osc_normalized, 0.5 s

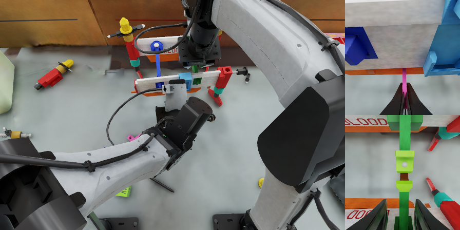R 431 -67 164, 27 1 -96, 7 -100 0, 34. L 353 -1 92, 88 6 -47, 7 -100 0, 4. Camera 80 6 553, 43 -1 -90, -3 -100 0

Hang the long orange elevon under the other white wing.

[0.004, -0.003, -0.029, 0.002, -0.009, 0.009, 0.82, 0.000, 0.000, 0.000, 0.000, 0.000, 0.000, 1.00]
